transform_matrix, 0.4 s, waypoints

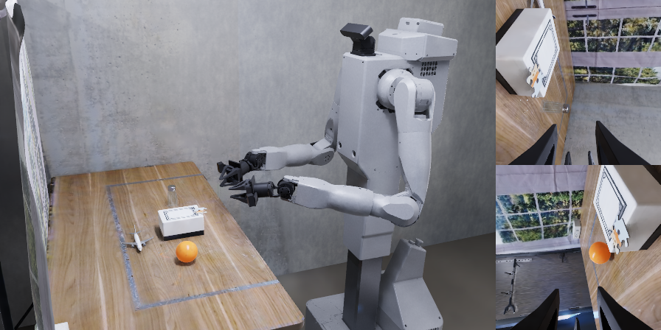R 653 -88 174, 83 52 -18, -15 -10 -98, 32. L 648 48 180, 88 -45 -16, 14 -7 99, 32. Base. Camera 1103 1686 914, -28 -90 -34, -95 30 0
right matrix: 0.534 -0.145 0.833 0.653 -0.845 -0.104 0.524 -0.088 0.010 -0.984 -0.178 0.174; gripper: 0.032
left matrix: 0.453 0.143 0.880 0.648 0.892 -0.065 -0.448 0.048 -0.006 0.988 -0.157 0.180; gripper: 0.032
base: 0.000 0.000 0.000

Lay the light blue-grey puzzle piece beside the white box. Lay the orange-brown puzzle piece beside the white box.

right matrix: 0.527 -0.106 0.843 0.657 -0.850 -0.081 0.521 -0.089 0.013 -0.991 -0.133 0.175
left matrix: 0.445 0.108 0.889 0.653 0.896 -0.056 -0.441 0.052 0.002 0.993 -0.121 0.178; gripper: 0.031
base: 0.002 0.000 -0.001
